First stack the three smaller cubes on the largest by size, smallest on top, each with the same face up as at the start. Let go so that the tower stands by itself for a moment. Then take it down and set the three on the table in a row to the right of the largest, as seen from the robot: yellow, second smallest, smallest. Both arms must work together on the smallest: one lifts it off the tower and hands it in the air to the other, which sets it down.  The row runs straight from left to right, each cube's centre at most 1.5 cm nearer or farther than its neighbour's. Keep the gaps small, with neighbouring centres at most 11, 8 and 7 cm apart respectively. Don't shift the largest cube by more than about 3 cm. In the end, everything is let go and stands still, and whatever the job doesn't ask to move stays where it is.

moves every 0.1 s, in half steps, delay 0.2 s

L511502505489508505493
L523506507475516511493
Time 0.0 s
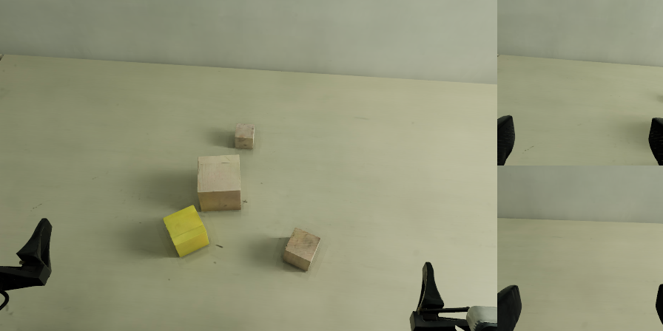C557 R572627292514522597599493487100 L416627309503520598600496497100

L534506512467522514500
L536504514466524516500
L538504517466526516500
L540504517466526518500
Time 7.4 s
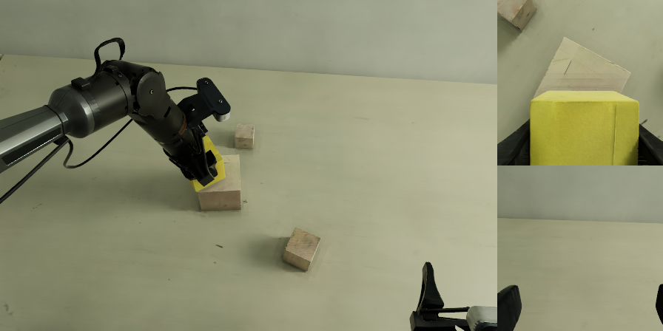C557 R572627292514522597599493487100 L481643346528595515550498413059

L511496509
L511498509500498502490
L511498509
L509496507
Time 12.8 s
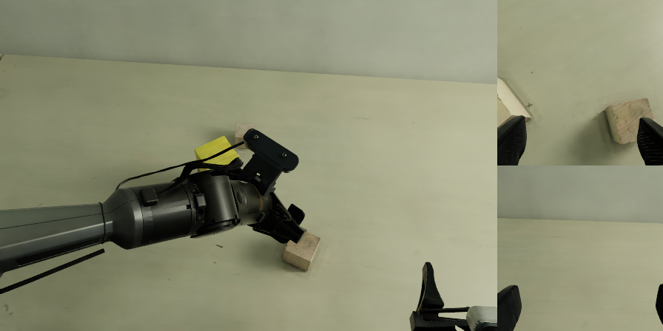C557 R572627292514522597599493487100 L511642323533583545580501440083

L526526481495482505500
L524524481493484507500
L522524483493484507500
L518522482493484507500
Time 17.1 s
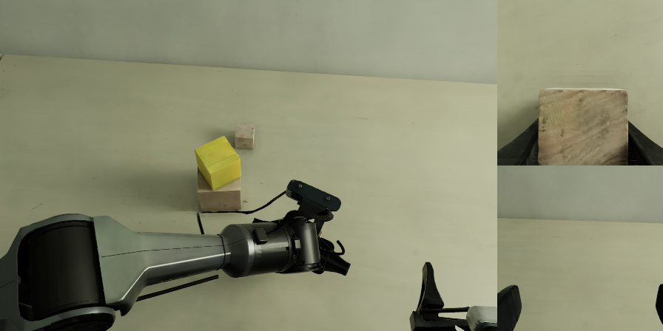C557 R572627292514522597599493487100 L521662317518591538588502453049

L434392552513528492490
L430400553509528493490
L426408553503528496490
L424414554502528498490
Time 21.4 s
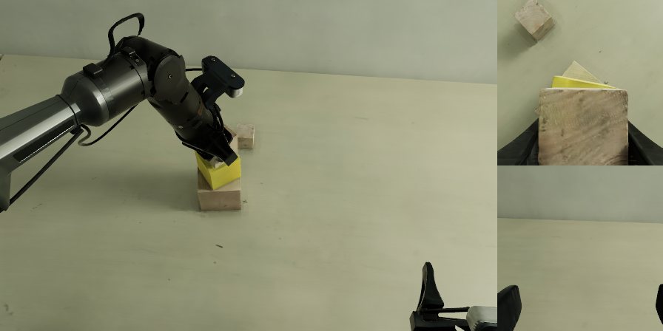C557 R572627292514522597599493487100 L486635348525595520566499425049

L500502502502500500534
L500502500500500500527
L500502498500500502507
hold
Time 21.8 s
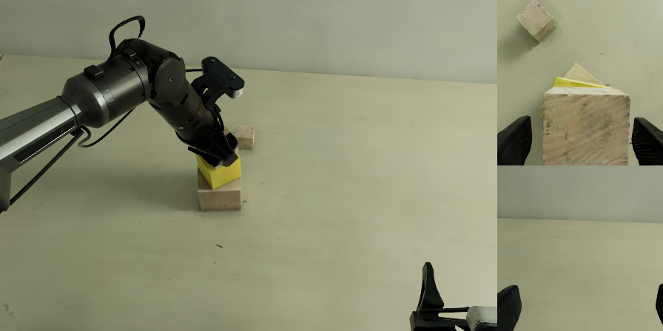C557 R572627292514522597599493487100 L486635348525595521566499425081

hold
hold
L493478493502500498500
L486456488503500496500
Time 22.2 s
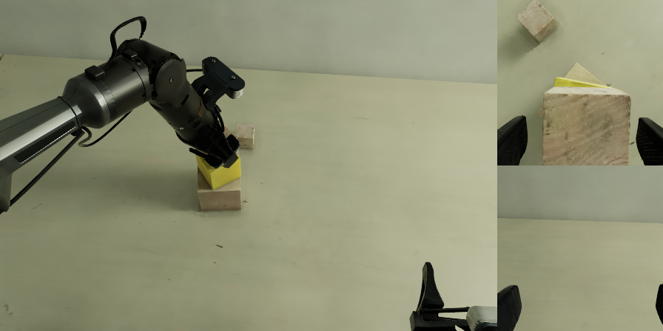C557 R572627292514522597599493487100 L486635348524595521566500425081

L475422477505500493500
L468398466507502491500
L447414482507506489495
L430436505507512489495
L428460519507514489500
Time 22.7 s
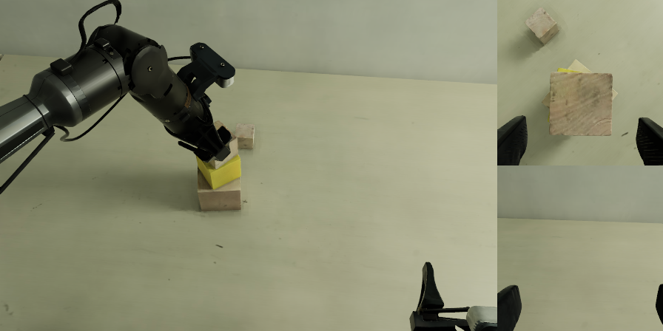C557 R572627292514522597599493487100 L482622345529592526565501424080

L436488534507518489500
L445504545506522487500
L450512555508526485500
L464526565510526483500
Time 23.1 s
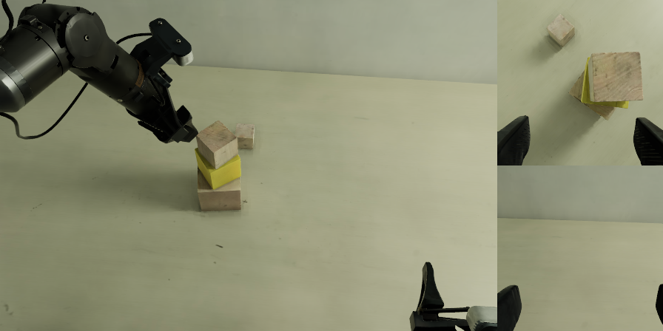C557 R572627292514522597599493487100 L470618350537589526558500419077

L476540569508526483500
L485546570508526483500
L498548569508524483500
L510548567510524483500
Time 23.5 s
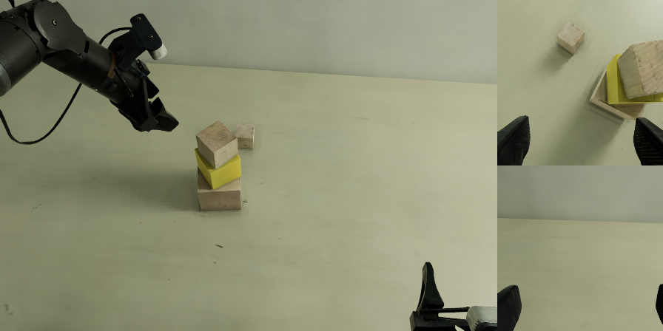C557 R572627292514522597599493487100 L465625360548585522546497411077

L518548564510524483500
L527552557510524483500
L535552552508524483500
L538552550508522483500
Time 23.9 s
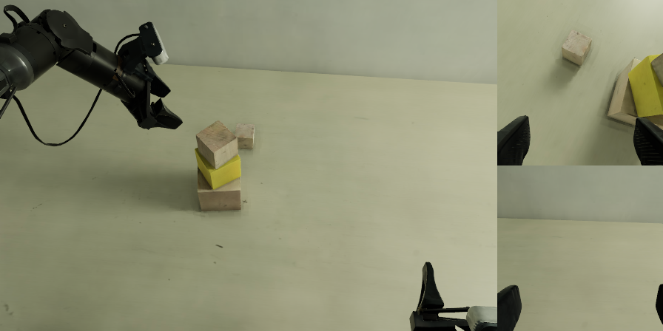C557 R572627292514522597599493487100 L467636370557580517533497406077

L546552543508522481500
L551552536506524481500
L554548532504524481500
L539528519502516486500
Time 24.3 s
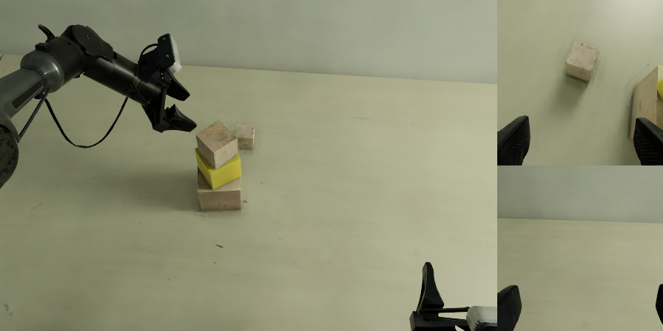C557 R572627292514522597599493487100 L473647378565575512521498402077

L541522507501516488500
L543518505501516488500
L543516505501516488500
L538516501501516488500
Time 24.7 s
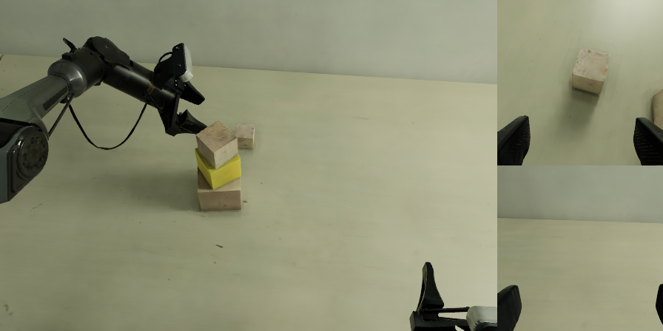C557 R572627292514522597599493487100 L479654382570571509514498401077

L530510498501512490500
L524504499499510492500
L522502499499508492500
L522500497499508492500
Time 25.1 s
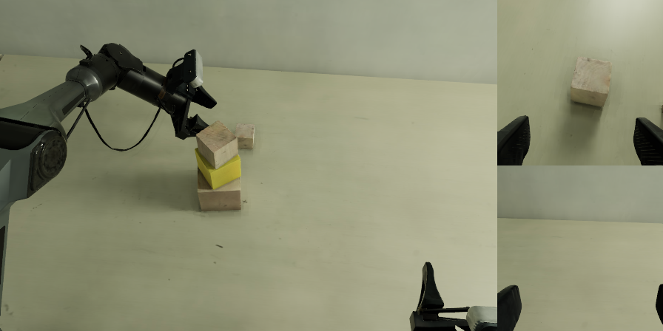C557 R572627292514522597599493487100 L483659383572569505509498400077

L522500495499508494500
L522500495499506494500
L522500497499506494500
L518498496499506494500
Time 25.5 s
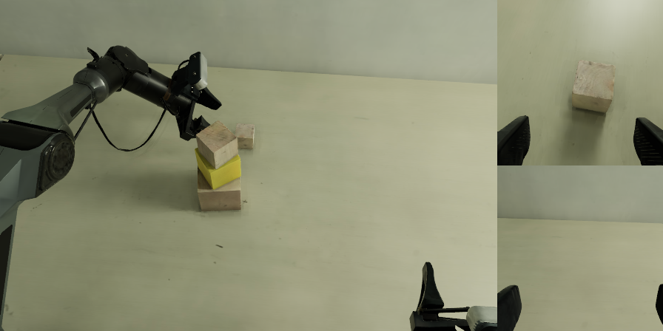C557 R572627292514522597599493487100 L485660383573568504507498400077

L514494496499504494500
L509490495497504494500
L507488495499504494500
L507488495499504494500
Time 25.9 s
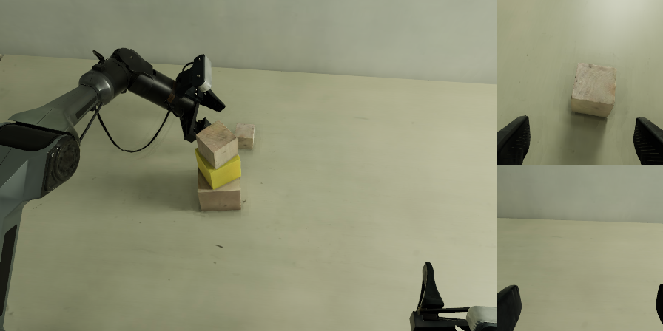C557 R572627292514522597599493487100 L487662384573568504507498400077

L507490493499504494500
L505492493
L504496498
L500498498
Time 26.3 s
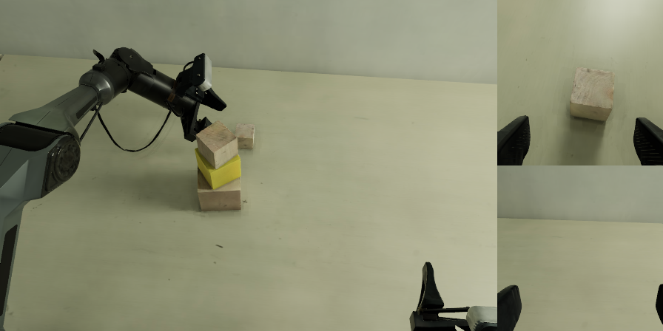C557 R572627292514522597599493487100 L487661383575566503505498400077

L500498500
hold
hold
L515514494
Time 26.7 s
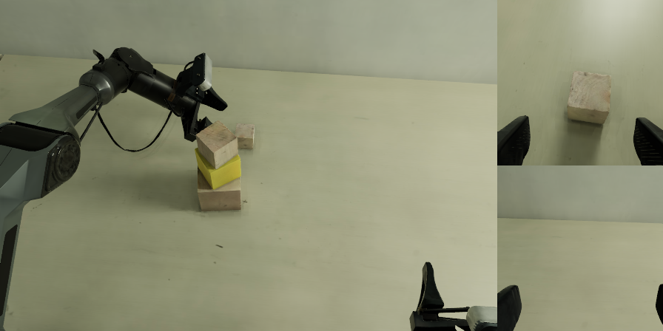C557 R572627292514522597599493487100 L488660383575566502505498400077

L533526490
L549542490
L558552493
L550550500
L543540507
L531524510
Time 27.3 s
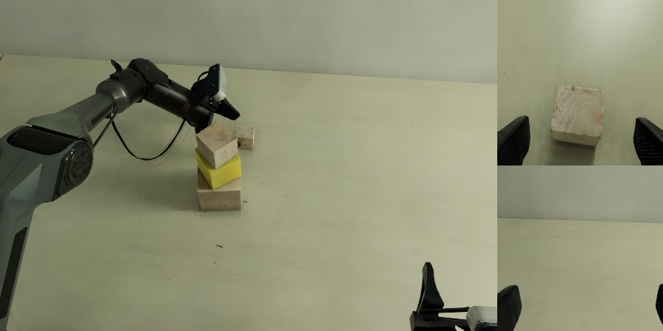C557 R572627292514522597599493487100 L496667380575566500503496400077

L522516511
L511508511502496502460
L505504509500496502460
L503502510500496502460
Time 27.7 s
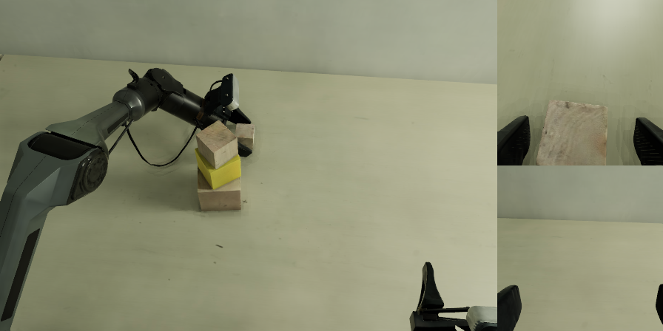C557 R572627292514522597599493487100 L501671380575566500502497400062

L501504506500496502460
L500504504500498502461
L500504504500498502461
L500504502500498502461
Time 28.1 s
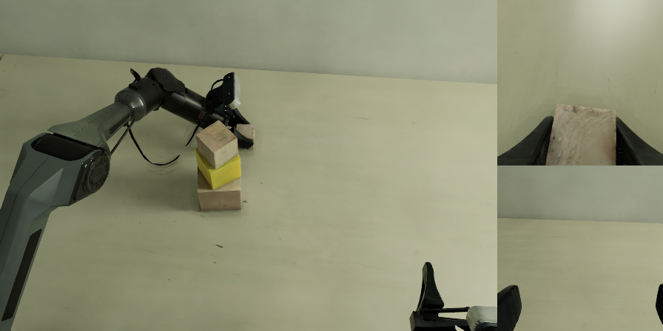C557 R572627292514522597599493487100 L501671381576566501503497400040

L505482507
L510460513502498498490
L527428527503486492490
L542404533500476486490
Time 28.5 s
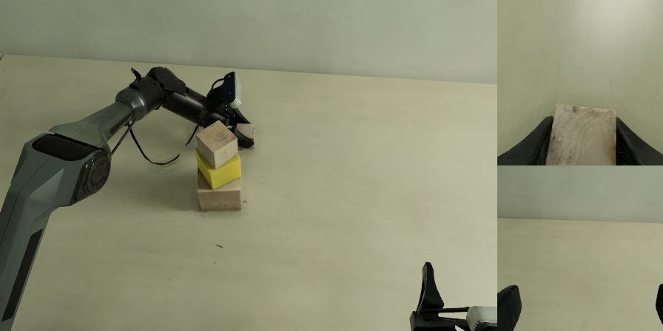C557 R572627292514522597599493487100 L502669382575566502505498400040

L552384532502466484490
L558362531506460481490
L550352516508456481490
L540352497506454483490
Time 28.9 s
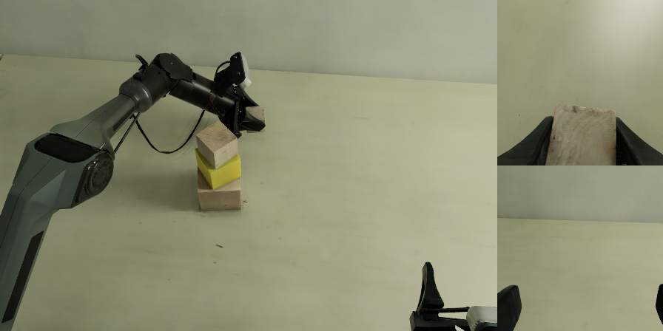C557 R572627292514522597599493487100 L509655387577562514520497402040

L519364471504454487490
L502370453503452492490
L476390434502454498490
L458406423500452502490
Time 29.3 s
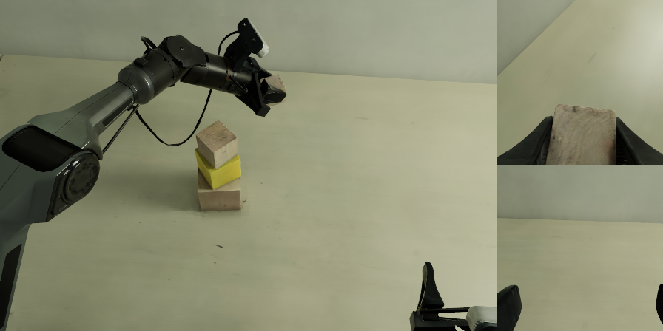C557 R572627292514522597599493487100 L514634383575557534543497410040

L446434424499458504490
L443454432499462506490
L442466439499466506490
L439476443499470504490
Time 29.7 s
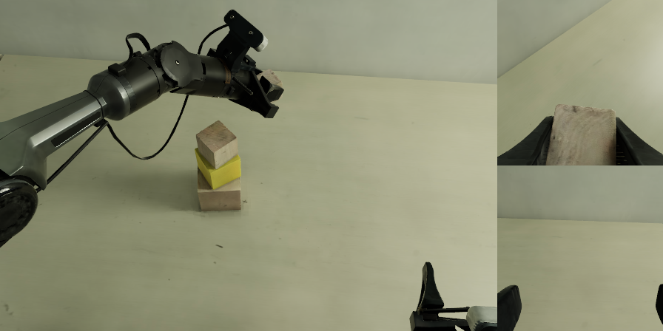C557 R572627292514522597599493487100 L508622369562561549563498422040

L439480443499474504490
L439480443498476502490
L459482463500484500490
L464484468502492500490
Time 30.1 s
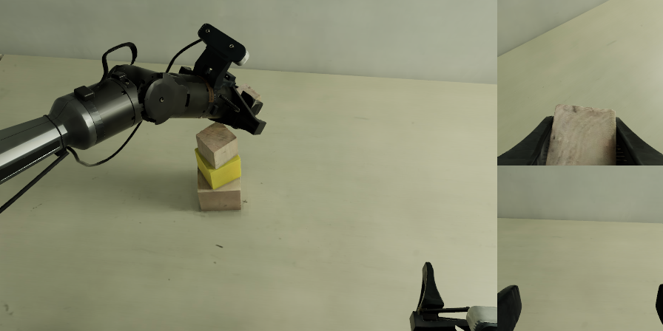C557 R572627292514522597599493487100 L497620358551566556575499434040

L466490470502498502490
L466492468
L468492472502500502490
L475492481
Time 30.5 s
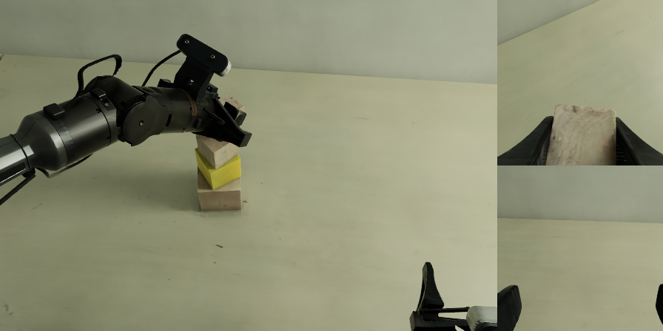C557 R572627292514522597599493487100 L492619353548567557577499436040

L478492485
L480492488502500500490
L482492488
L483492490502500502490
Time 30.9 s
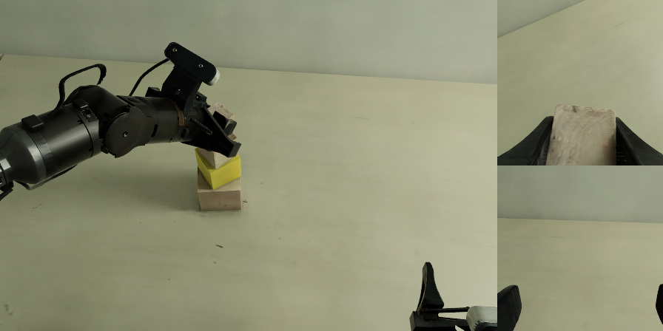C557 R572627292514522597599493487100 L489619349548567557577499436040

L483494490
L480496488
L483496492
L488494498
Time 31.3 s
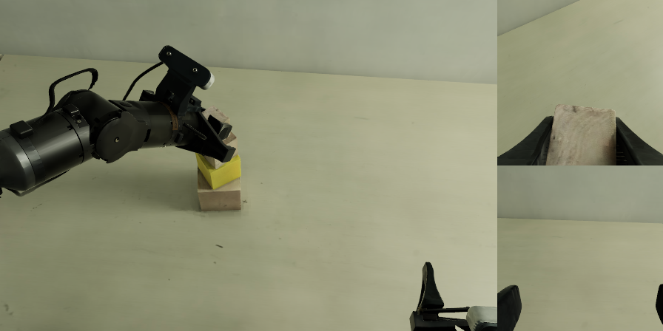C557 R572627292514522597599493487100 L487619347548567557577500436040

L490494501
L492494501
L492494501
L492494501
L492494503
L494496503
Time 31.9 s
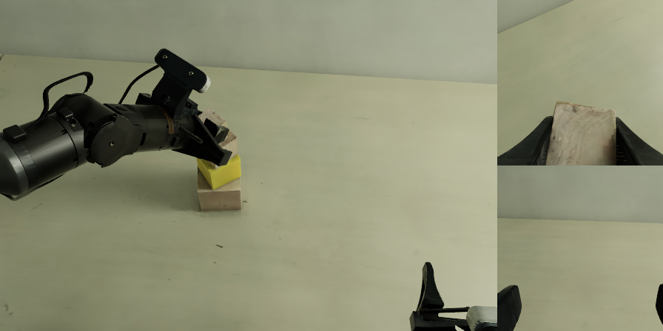C557 R572627292514522597599493487100 L486619346547567557577500436040

hold
hold
hold
hold
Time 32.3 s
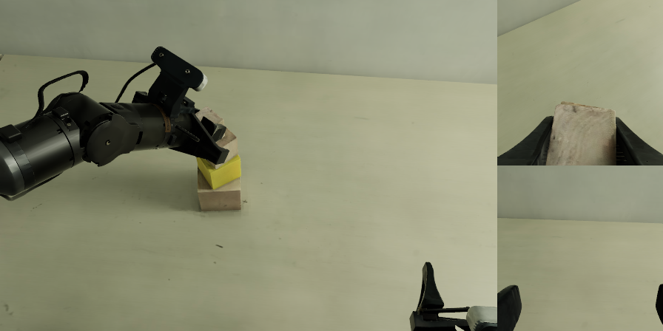C557 R572627292514522597599493487100 L485619347547567557577501436040

L509504511
L519508522498498500490
L521512526
L521516524
L516518514
L511516511
L509510509
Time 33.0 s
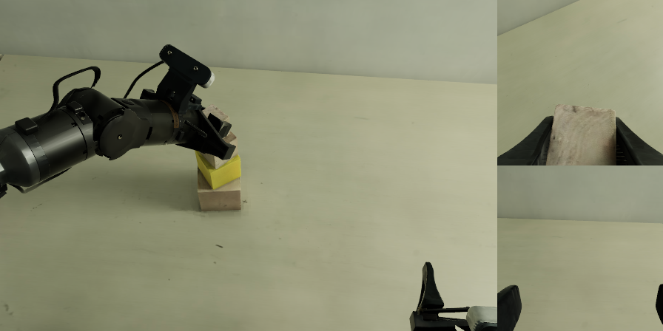C557 R572627292514522597599493487100 L487621349546568556577500437040

L509506507
L509508505
L506508503
L506508503
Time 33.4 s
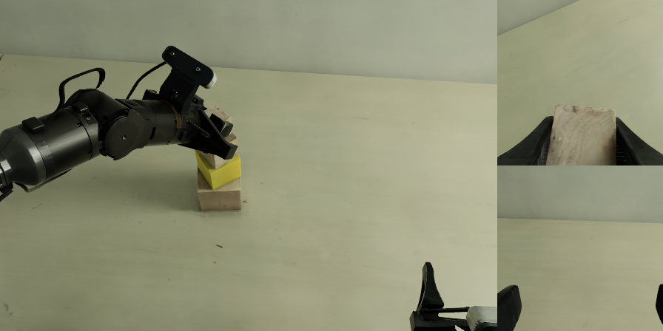C557 R572627292514522597599493487100 L488621350547568557577500437040

L506508503
L506508503502500500533
L506508503500500500533
L502504502500498500527
L502504500500500500507
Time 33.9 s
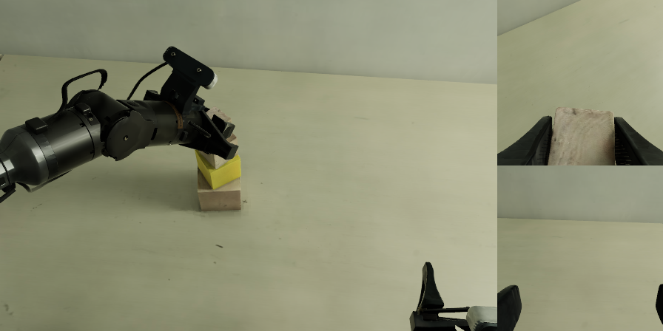C557 R572627292514522597599493487100 L488622351546567558578500437065

hold
hold
hold
L490488485
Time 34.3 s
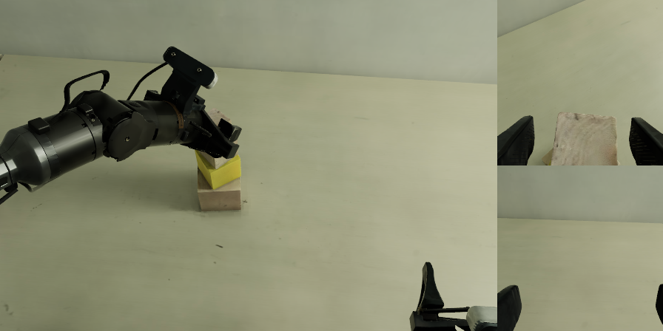C557 R572627292514522597599493487100 L488622351546567558578500438071

L478474472
L462450452
L450432436
L450444440509500493500
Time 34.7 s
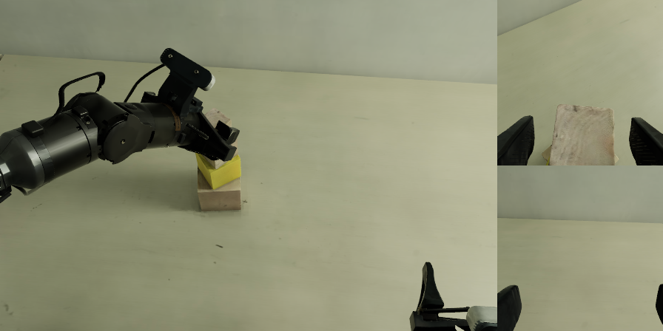C557 R572627292514522597599493487100 L486619348547567558578500437071

L457464449518498486500
L470496467526496479500
L482508482533494474500
L493514491537498469500
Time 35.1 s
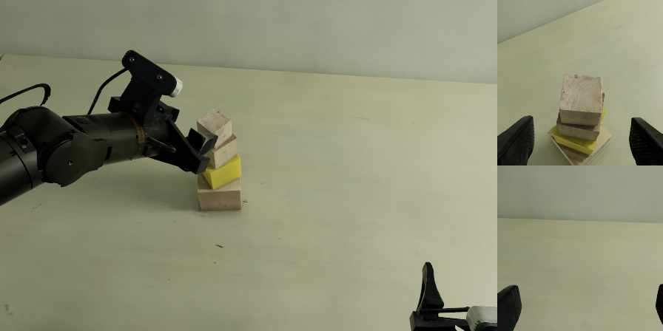C557 R572627292514522597599493487100 L479614339550560563578500438071

L499514494538504467500
L500500498530504478500
L500496502528502478500
L499504504524500481500
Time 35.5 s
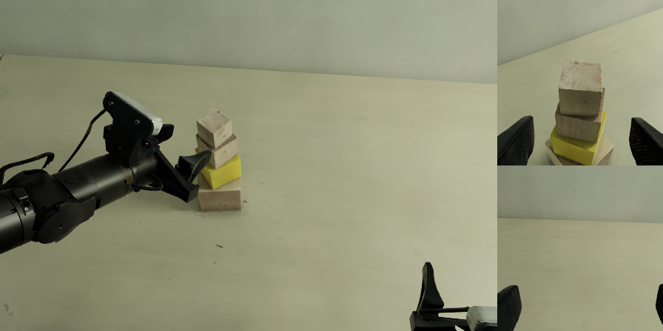C557 R572627292514522597599493487100 L478618337558539571577501436071

L499512504522500481500
L497508504514498486500
L497506506513498488500
L495506507513498488500
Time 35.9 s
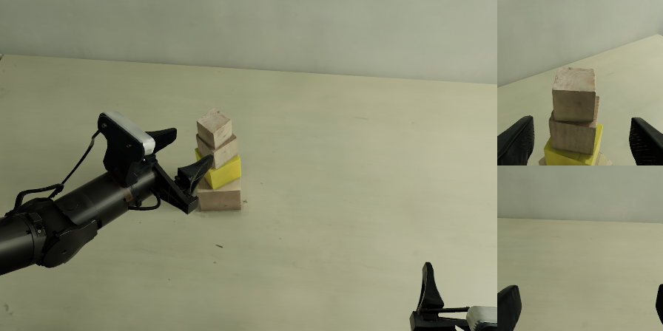C557 R572627292514522597599493487100 L479620337563525574576500435071

L495510507515498488500
L495512507515496488500
L493508507513496490500
L493502505507496493500
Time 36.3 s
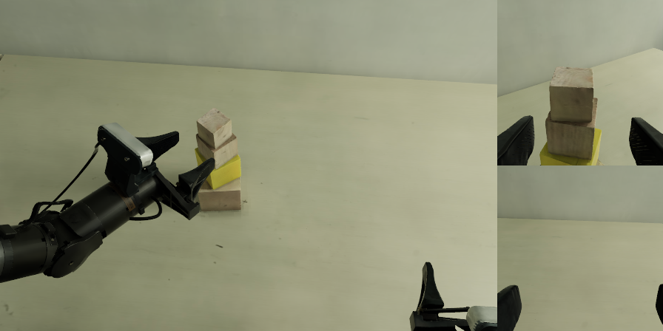C557 R572627292514522597599493487100 L479622337564516575576500435071

L493498505
L495498505
L495500505
L495500505
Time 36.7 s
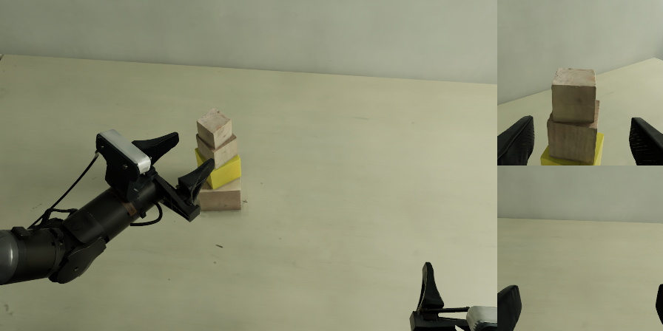C557 R572627292514522597599493487100 L479622337564512576576500435071

L495500505
L496500502
hold
L506500519504502498500
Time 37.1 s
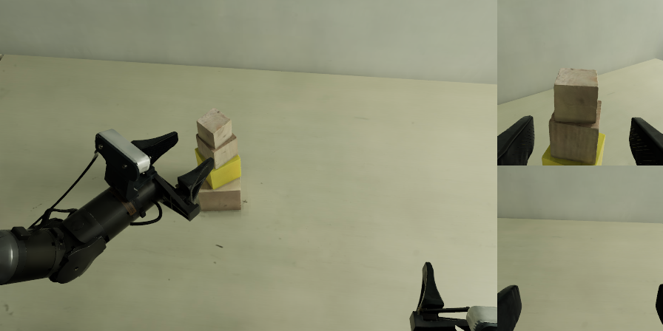C557 R572627292514522597599493487100 L479622338564512576577500436071

L517498536507506495500
L528494547509506493500
L540488545511508491500
L539488539507506493500
L534488534505504495500
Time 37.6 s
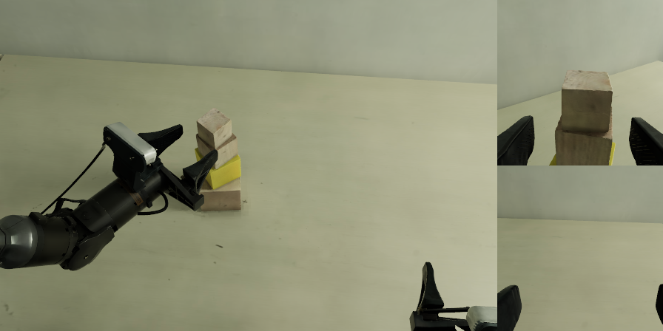C557 R572627292514522597599493487100 L482624344565509576576500435071

L525490525
L520492518
L515494510500504498460
L511496505500504500460
